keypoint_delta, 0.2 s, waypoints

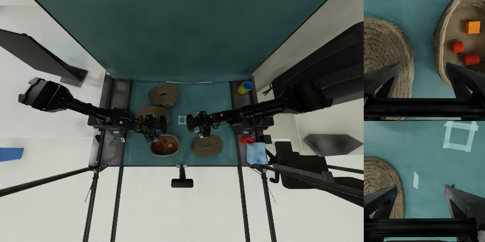R 108 651 101, -26 96 -3, -11 1 99, 66. L -147 642 83, 26 97 4, 10 1 -99, 65. Camera 786, 1 98 21, 100 -1 0

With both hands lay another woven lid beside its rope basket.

R474505516500500497503500506 L465500513506499494506500503
